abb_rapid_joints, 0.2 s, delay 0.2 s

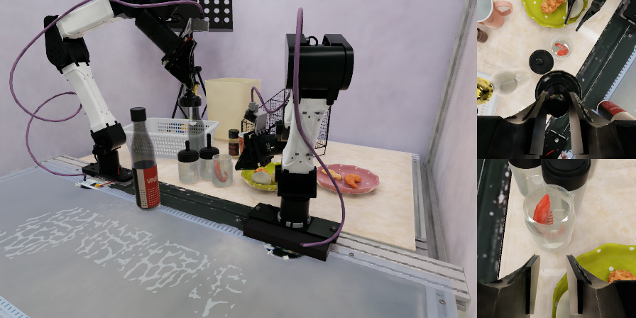R joints 24 58 10 9 -59 -35, 137 -96 79, 1 95 -32, 100 -2 -2, 27. L joints -77 68 84 -62 -12 -11, 96 40 304, 36 -61 -70, -86 -50 -1, 20. Camera -565 -474 383, 82 45 -34, 48 -87 0
T_ROB_R: MoveAbsJ [23.6,58.0,10.3,9.1,-59.3,-34.6], vmax, fine, tool0;
T_ROB_R: g_MoveTo 27.5;
T_ROB_L: MoveAbsJ [-76.6,67.7,84.0,-62.2,-12.2,-11.2], vmax, fine, tool0;
T_ROB_L: g_MoveTo 20.3;

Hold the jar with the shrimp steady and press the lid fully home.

T_ROB_R: MoveAbsJ [23.6,57.7,10.5,8.4,-59.2,-34.9], vmax, fine, tool0;
T_ROB_R: g_MoveTo 86.4;
T_ROB_L: MoveAbsJ [-75.0,71.7,83.8,-52.8,-11.1,-9.2], vmax, fine, tool0;
T_ROB_L: g_MoveTo 0.0;
